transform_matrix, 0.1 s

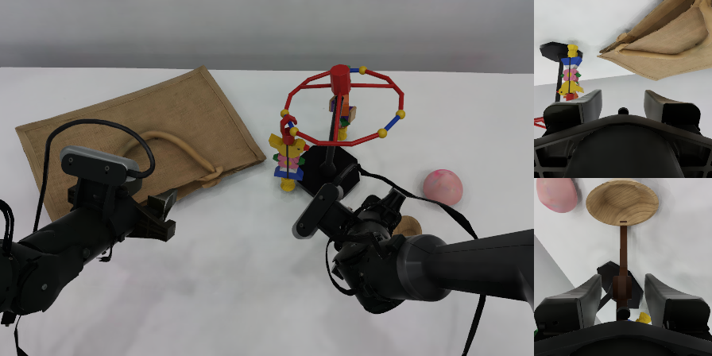R 318 -127 90, 65 -15 -75, -58 54 -61, 44. L 312 179 183, 77 -30 -56, 36 93 -1, 49. Camera 4 1 698, 54 4 -84, 3 -100 -2
right matrix: -0.497 -0.579 0.646 0.318 -0.828 0.540 -0.153 -0.127 -0.260 -0.611 -0.747 0.090; gripper: 0.044
left matrix: -0.525 0.364 0.769 0.312 0.201 0.931 -0.304 0.179 -0.827 -0.005 -0.562 0.183; gripper: 0.049

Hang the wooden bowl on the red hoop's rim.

right matrix: -0.505 -0.578 0.642 0.319 -0.821 0.552 -0.149 -0.128 -0.268 -0.602 -0.752 0.088; gripper: 0.040
left matrix: -0.525 0.364 0.769 0.312 0.201 0.931 -0.304 0.179 -0.827 -0.005 -0.562 0.184; gripper: 0.050
